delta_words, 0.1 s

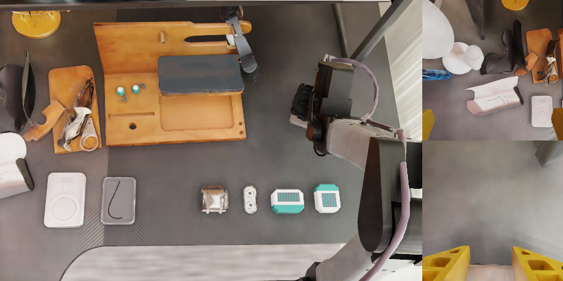R 313 853 408, 19 77 61, 95 0 -30, 32. L -335 556 260, -2 88 47, 100 -1 6, 94. Camera 870, 11 94 34, 99 -11 0

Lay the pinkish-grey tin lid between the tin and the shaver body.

R left 4 down 4 near 16 tipnear 1 cw 1 close 1 L tipaway 0
